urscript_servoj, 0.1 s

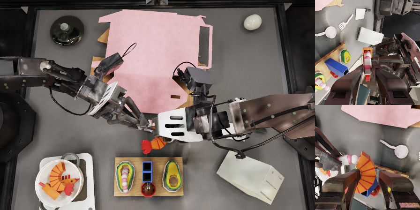R joints 9 0 19 -11 42 100, -39 -15 171, 3 52 -85, 8 -85 -52, 24. L joints 12 -8 43 -91 35 9, -26 33 191, -39 -81 -44, 3 -49 87, 14. Camera -107 -8 698, 24 1 -97, -1 -100 -1
servoj([0.1504, -0.0055, 0.3312, -0.1868, 0.7263, 1.7490]) # right
rq_move(135) # right
servoj([0.2093, -0.1441, 0.7457, -1.5835, 0.6071, 0.1596]) # left
rq_move(184) # left

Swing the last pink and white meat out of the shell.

servoj([0.1712, 0.0009, 0.3182, -0.2036, 0.7539, 1.9583]) # right
rq_move(255) # right
servoj([0.2056, -0.1451, 0.7520, -1.5886, 0.6065, 0.1674]) # left
rq_move(255) # left
